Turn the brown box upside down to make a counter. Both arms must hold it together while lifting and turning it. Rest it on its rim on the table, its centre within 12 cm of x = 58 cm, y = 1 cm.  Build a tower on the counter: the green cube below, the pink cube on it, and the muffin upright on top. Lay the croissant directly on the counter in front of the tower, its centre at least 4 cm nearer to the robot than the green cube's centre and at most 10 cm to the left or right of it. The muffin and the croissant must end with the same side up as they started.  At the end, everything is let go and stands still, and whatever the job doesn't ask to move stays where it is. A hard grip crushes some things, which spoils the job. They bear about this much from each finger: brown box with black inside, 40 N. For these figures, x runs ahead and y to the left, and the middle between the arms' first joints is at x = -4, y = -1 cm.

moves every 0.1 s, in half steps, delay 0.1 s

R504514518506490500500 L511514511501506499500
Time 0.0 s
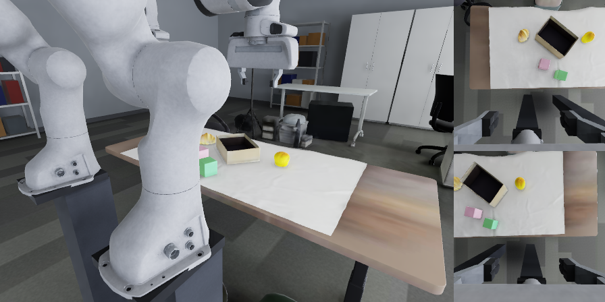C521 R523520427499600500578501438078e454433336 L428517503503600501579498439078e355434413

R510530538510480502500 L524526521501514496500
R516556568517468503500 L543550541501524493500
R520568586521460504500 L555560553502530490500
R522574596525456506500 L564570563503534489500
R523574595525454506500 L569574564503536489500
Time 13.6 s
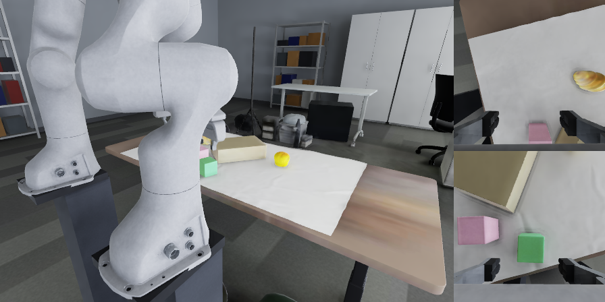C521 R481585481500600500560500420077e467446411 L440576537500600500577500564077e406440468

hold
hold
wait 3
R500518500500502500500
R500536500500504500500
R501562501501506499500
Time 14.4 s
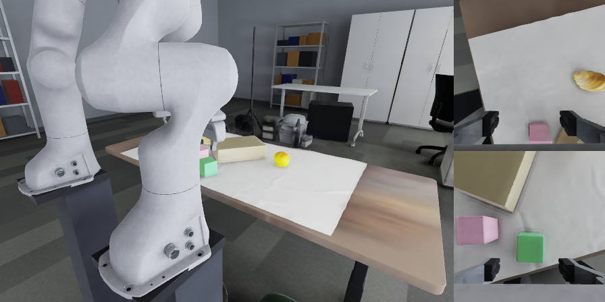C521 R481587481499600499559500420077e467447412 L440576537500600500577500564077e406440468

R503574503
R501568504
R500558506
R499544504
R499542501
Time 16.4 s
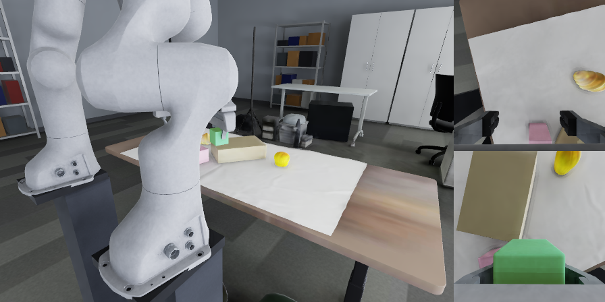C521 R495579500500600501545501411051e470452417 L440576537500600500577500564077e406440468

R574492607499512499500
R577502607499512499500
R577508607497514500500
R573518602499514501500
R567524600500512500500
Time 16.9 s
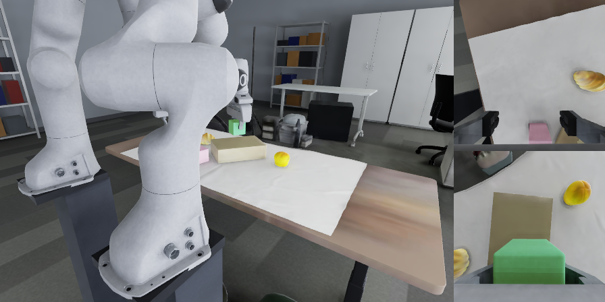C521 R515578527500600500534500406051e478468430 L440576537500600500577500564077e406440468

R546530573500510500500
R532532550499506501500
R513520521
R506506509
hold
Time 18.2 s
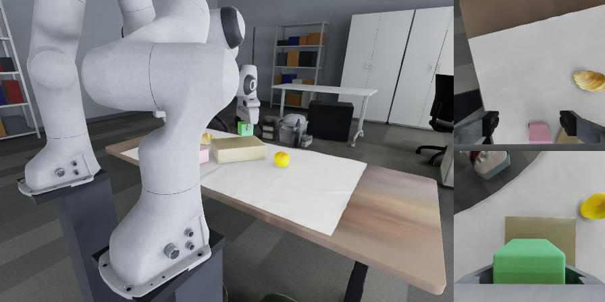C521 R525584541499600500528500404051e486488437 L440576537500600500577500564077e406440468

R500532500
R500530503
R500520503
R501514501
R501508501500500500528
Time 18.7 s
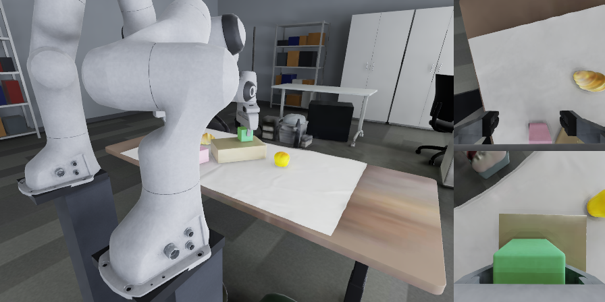C521 R524591541500600499528500404051e486491438 L440576537500600500577500564077e406440468

R501504501500500500528
R499502501500500500516 L513500490
R500498500 L527502479
R500466500 L551502458
R500436500 L566504447
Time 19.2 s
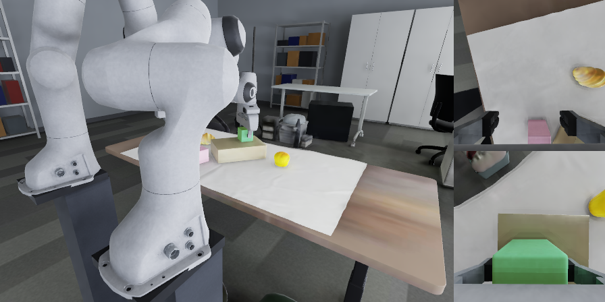C521 R525591541500600500528500404077e486491438 L444577534500600500577500564077e408440467

R516420479500506500500 L578506437
R531430461499510499500 L583510436
R559464434499512499500 L577520441
R570480423500514500500 L570524448
R580494413501516501500 L544530468
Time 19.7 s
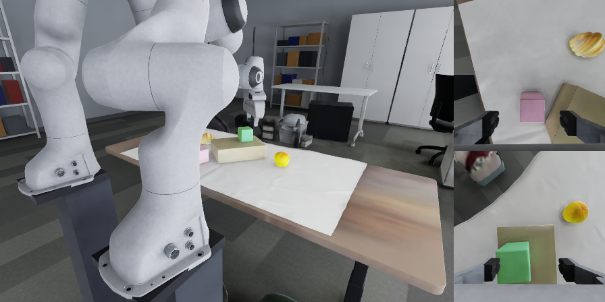C521 R534576532500600499520499402077e487477433 L464579518500600500577500564077e414441461

R579498414501516501500 L528530480
R574506419500514500500 L510518496
R573514420500514500500 L504504501
R566528427501514501500 L501496504
R557536435501514501500
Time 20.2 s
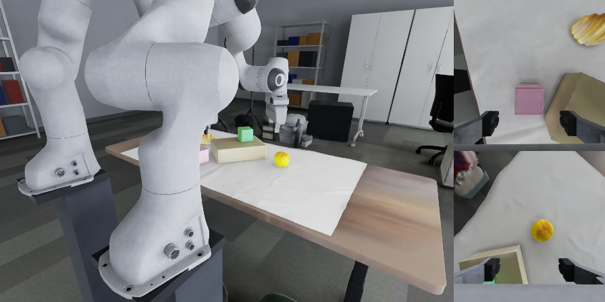C521 R555577510500600499505499400077e494468427 L469584514500600500577500564077e420445461

R533542462500510500500
R516544485501506499500
R503526500
R503506500
R501492499
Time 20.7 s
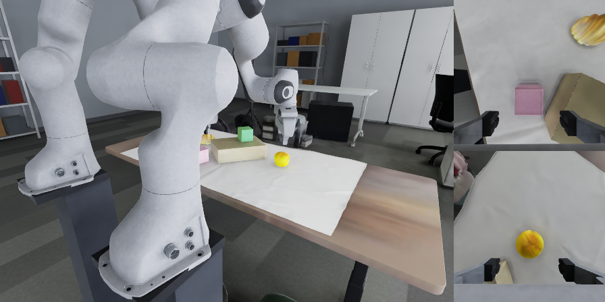C521 R561587503501600500498500400077e497471427 L469584514500600500577500564077e420445461

R500496500
hold
hold
hold
hold
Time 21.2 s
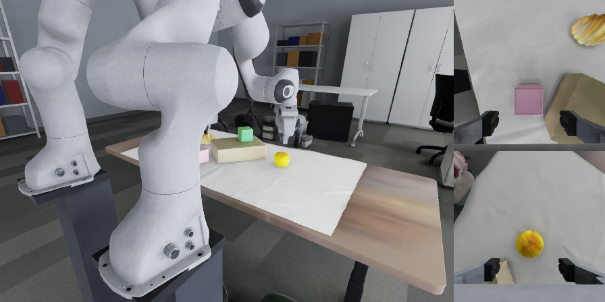C521 R561586503500600500498500400077e497470427 L469584514500600500577500564077e420445461

L499516499
L500530497
L500554497
L501566499
L500564500
L503554500
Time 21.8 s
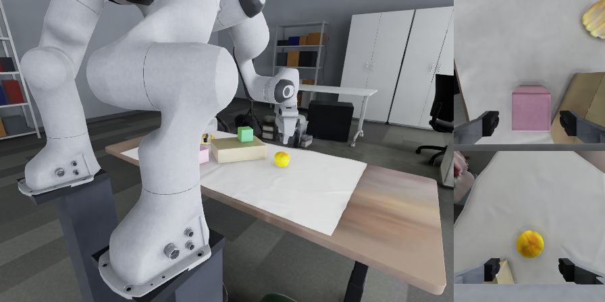C521 R562586503500600500498500400077e497470427 L468595513499600500577501564077e426451465

L504538499
L503534500
L501524501499502499495
L501514501499502499495
L501502501500500497495
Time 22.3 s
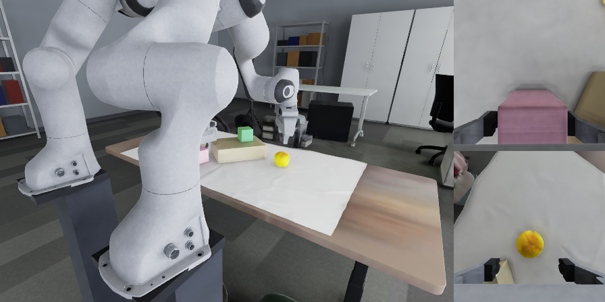C521 R562586503500600500498500400077e497470427 L468605513499600500578501563071e431458469

L501500499501498499495
L500500497500500500495
L500500497500500500495
L500474500500500500495
L501450501500502500495
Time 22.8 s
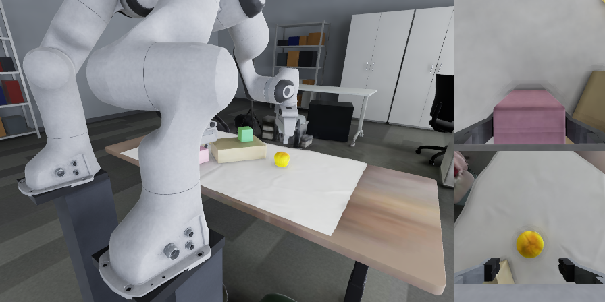C521 R562586503500600500498500400077e497470427 L469605514500600500578500563056e430458469

L511414503500508500495
L520400509500514500495
L542398520500516500495
L558406530499516501495
L579422540499516501495
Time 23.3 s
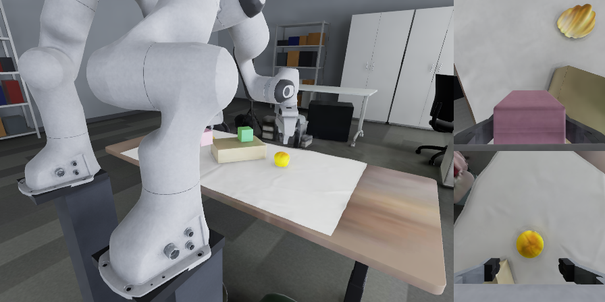C521 R562586503500600500498500400077e497470427 L476582517501600500584499554053e423447461

L586434545499516501508e503506511
L594450548500516500500e518522521
L597458550499516501500
L604470552499516501500
L608474553499516501500
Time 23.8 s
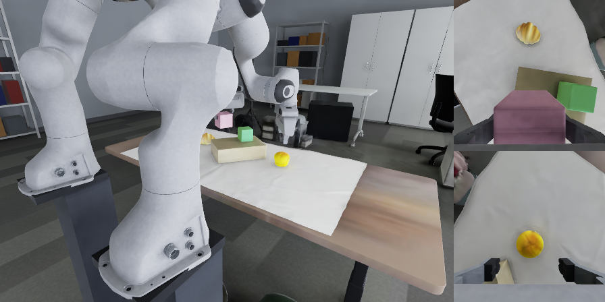C521 R562586503500600500498500400077e497470427 L500566529500600501592500540053e426451464

L600488553500516500500
L594496550497514500500
L569510536497510500500
L549518524497508500500
L518514510
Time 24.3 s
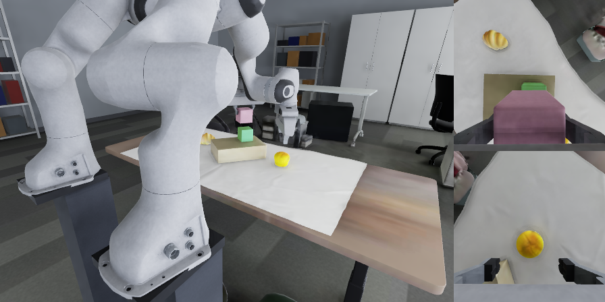C521 R562586503500600500498500400077e497470427 L522565540499600500596501528053e436466471

L506502503
L500494500
L500496500
hold
hold
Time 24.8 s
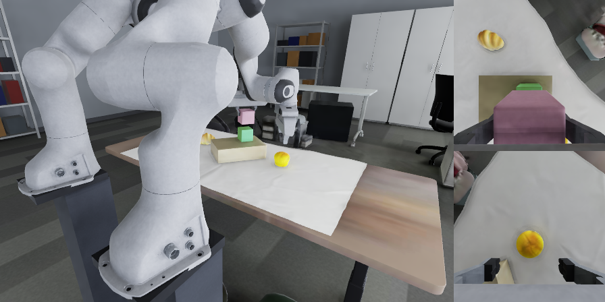C521 R562586503500600500498500400077e497470427 L524566541499600500596501527053e438470472

L500512500
L500522500
L501532499
L501530499
L500522500
L501514501
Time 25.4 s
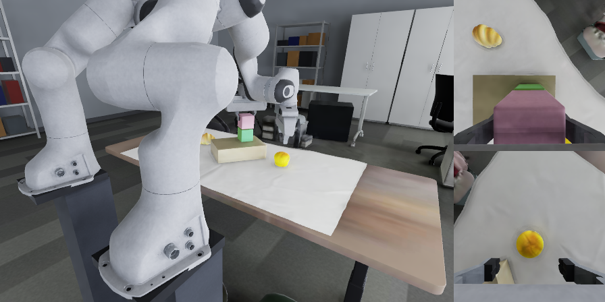C521 R562586503500600500498500400077e497470427 L524573541499600500596501527053e439472473

L501508501501500499526
L503504500501500499526
R501516499500520500500 L501500499500500500515
R504534499500538500500
R506556500499532499500 L500464500
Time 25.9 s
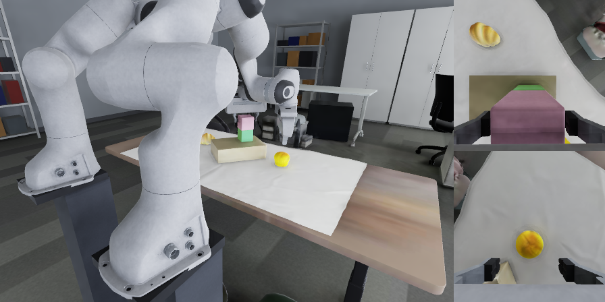C521 R562588503500600500488500401077e498472428 L524574541500600500596500527078e439472473

R504562504500522500500 L500430500
R503558503500510500500 L480426511500484500500
R503552503 L460450522500466500500
R501548504 L442494538500456500500
R501546504 L439506540500454500500
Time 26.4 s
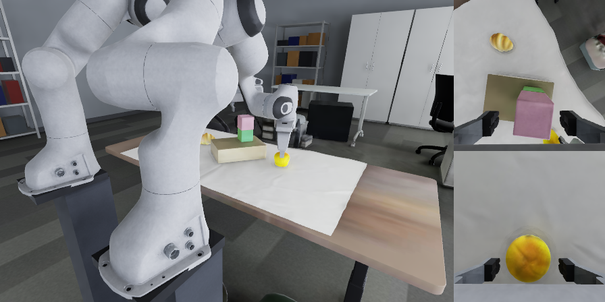C521 R562603502500600499475499403077e499482432 L519561545500600500590500543077e435466472

R501530501503500500495 L435512542500452500500
R501514501503500500495 L436512540501450499500
R501500501501500501495 L439516540501450499500
R499498501501500501495 L439518540500452500500
R499498501501500501495 L440522539500452500500
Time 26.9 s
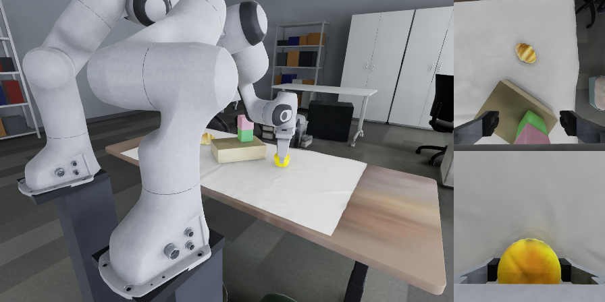C521 R562608503500600500475500403067e500486433 L502565557500600500561500579077e432463474

R499500501500500500495 L440524542500450500500
R500460500500500500495 L442528540501452499500
R500422500500500500495 L442530540501452499500
R496390499499498501495 L443532539501450499500
R492392500499496501495 L445536538500450500500
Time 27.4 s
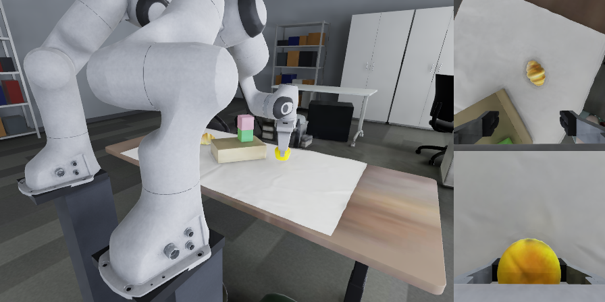C521 R563598503500600500475500403061e498480431 L485572568500600500518500598077e431465478

R476404518500492500495 L449542536500452500500
R460402534499488499508 L452548536500452500500
R444406549499488499500 L467548527501458499500
R440414556499488499500 L483548517501464499500
R439430563499488499500 L497526506500480500500
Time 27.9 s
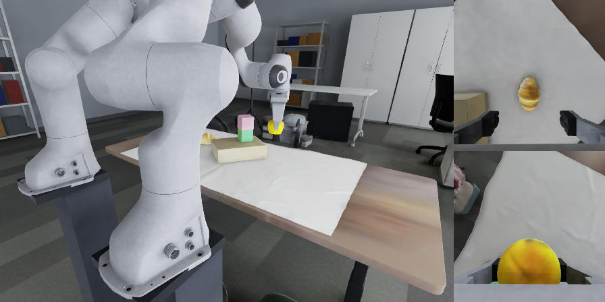C521 R553571512500600501485500401061e492466426 L473584576500600500475500597077e432471483

R434436567497488500500 L500506503
R430440572499488501500 L501492501
R429446573500488500500 L499494499
R433462572499490499500
R434474570499490499500
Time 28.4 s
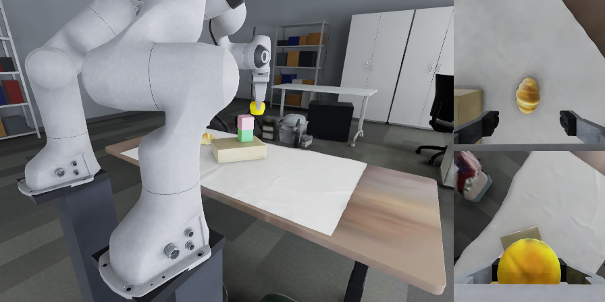C521 R534555531500600500497500400061e486466428 L473586577500600499470500595077e432474484

R454492553500492500500
R473506535
R493510513
R500502506
R504494499
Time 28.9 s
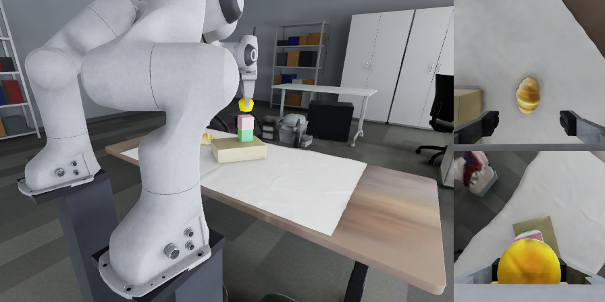C521 R524555541500600500501500400061e484473432 L473586576500600500470500595077e433474483

R504496499
hold
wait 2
R501510499 L500520500500506500500
R501522499 L501538499500512500500
R501532501 L503566500501516499500
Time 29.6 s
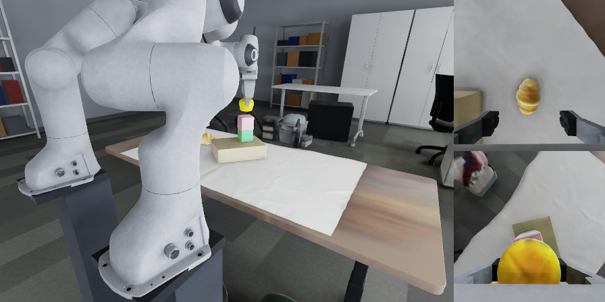C521 R524556541499600500501500400061e484473432 L473588576499600500473500596077e433475484

R500532503 L506576503500518497500
R501520501 L504568504499510499500
R501512501 L504556504
R501506501500498500518 L504544504
R500506500500498500518 L504544501
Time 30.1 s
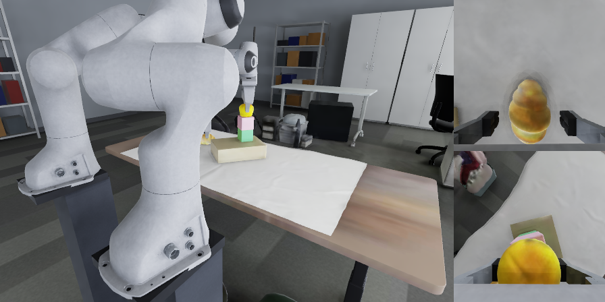C521 R525562541500600500501500400064e485475433 L473604576499600500482500598077e435485488

R501502501500500500510 L503530503501500499495
R501498501 L504516504501500499495
R501464501 L503502503499500499495
R500434500 L501502501499500499495
R514412478 L501502501499500499495
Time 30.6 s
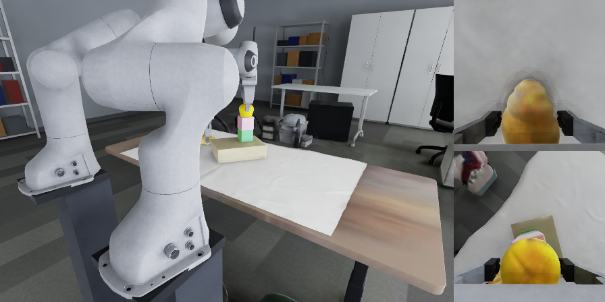C521 R524558541500600500502500400077e485473432 L473609576499600500481500598065e435488489

R527418456 L501502501500500500495
R547442425 L504476499500500500495
R556456411 L504450496500502500495
R562468400 L519424465499504501495
R562472400 L530418437499504501495
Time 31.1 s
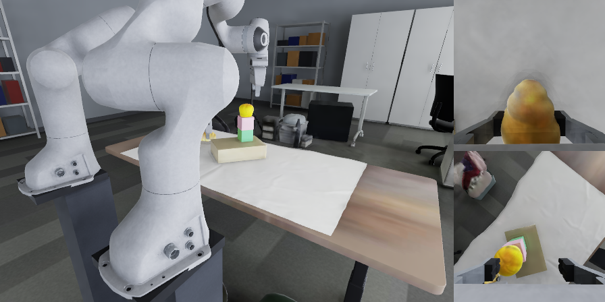C521 R535540526500600499502499400077e486458421 L474602575500600500482500598055e435484486

R556482406 L546430410500504500495
R553490414 L550440403501506501508
R537508438 L550452400
R523518461 L553456400501504501500
R506514486 L555464396500506500500
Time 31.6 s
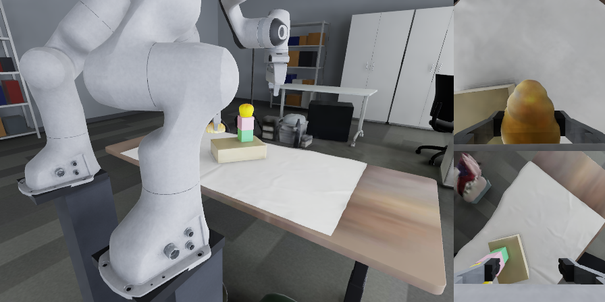C521 R549538505499600499502499400077e488446410 L488585551500600500487500599055e436466471

R501504496 L555470396500506500500
L553488400
L553500406501504501500
L534524438
L520536466
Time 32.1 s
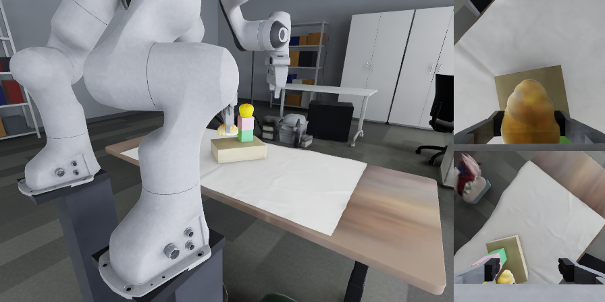C521 R549539504500600500502500400077e488446409 L503581524500600500491500600055e437460457

L504528496
L506510500
L506494503
hold
hold
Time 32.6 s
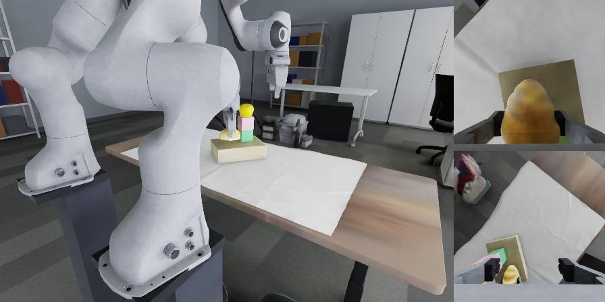C521 R549539504500600500502500400077e488446409 L504585522500600500491500600055e439462456

hold
hold
L503512500
L501524501
L501534501
L503532500
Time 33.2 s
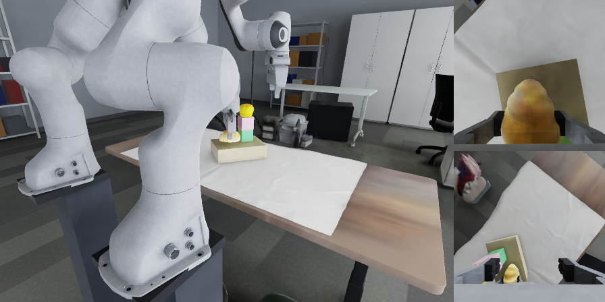C521 R549539504500600500502500400077e488446409 L504588522499600500491500600055e440464457

L503522500
L501516501
L501508501500502500524
L501504501500502500524
L503500500500500500514
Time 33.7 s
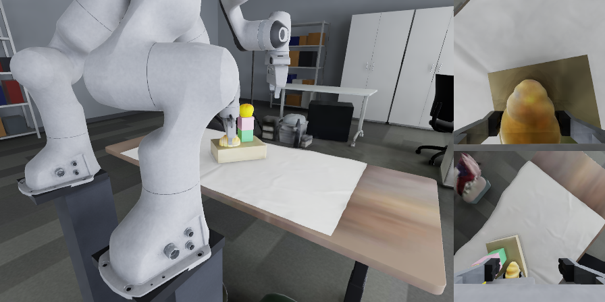C521 R549539503500600500502500400077e488446409 L504593522499600500492500600073e442466458

L500498500
L500466500
L500434500
L480410505
L459414510
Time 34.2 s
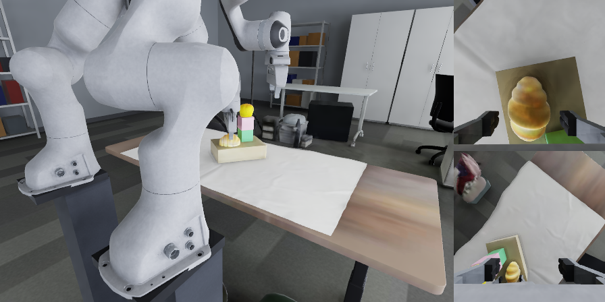C521 R549539503500600500502500400077e488446409 L504584522500600500492500600077e438462457

L426434522
L406442527
L399460529
L406474527
L436502518
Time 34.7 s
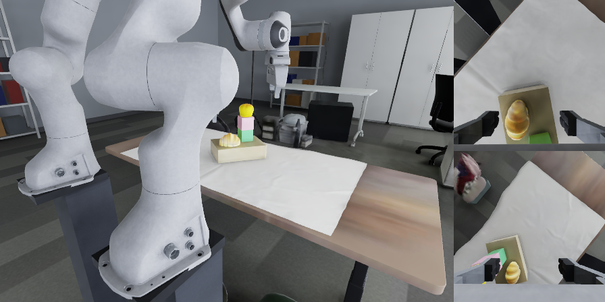C521 R549539503500600500502500400077e488446409 L484569529500600500491500600077e426448456

L459518512
L486516503
L497506500
hold
hold
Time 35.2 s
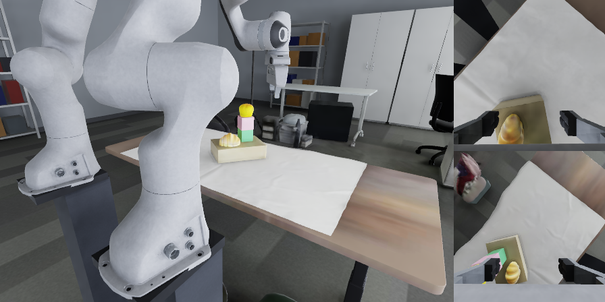C521 R549539503500600500502500400077e488446409 L476571531499600500492500600077e423446458

hold
hold
hold
hold
hold
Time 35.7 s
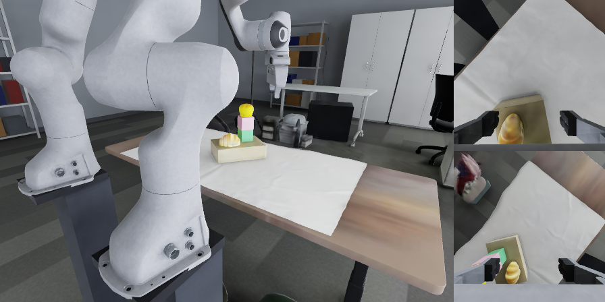C521 R549539503500600500502500400077e488446409 L476570531499600500492500600077e423446457

hold
hold
hold
hold
hold
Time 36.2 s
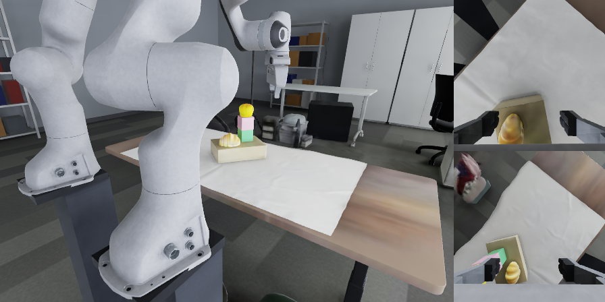C521 R549539503500600500502500400077e488446409 L476570531499600500492500600077e423446457

done
